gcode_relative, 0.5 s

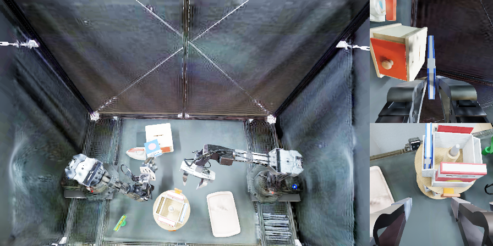R -58 -38 290, -47 24 -85, 30 95 10, 51. L 108 157 180, 98 -9 -19, 20 15 97, 10. Camera -224 9 1256, 44 -1 -90, 1 -100 2

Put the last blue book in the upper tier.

T1 G91 G1 X-13.2 Y-71.5 Z13.1 A3.7 B-0.4 C1.2 S52.3
T2 G91 G1 X-36.2 Y11.8 Z34.7 A-6.4 B9.8 C6.6 S0.0
